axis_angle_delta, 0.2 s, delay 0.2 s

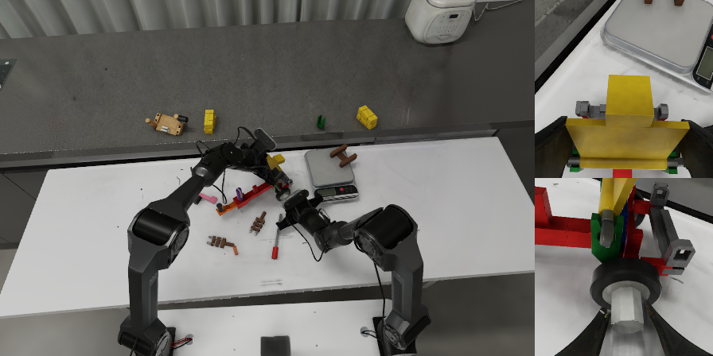R 385 -63 22, 77 39 -51, 53 -84 15, 20. L 453 -17 120, 34 -58 -74, -85 -52 1, 74. Camera -98 10 933, 53 -1 -85, -5 -100 -2

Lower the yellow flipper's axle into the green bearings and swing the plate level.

right position: -0.1 0.2 0.2; rotation: 0.10 -0.58 0.81 1.0; gripper: 0.0
left position: -0.1 0.0 -0.7; rotation: -0.77 -0.14 -0.62 1.6; gripper: 3.3
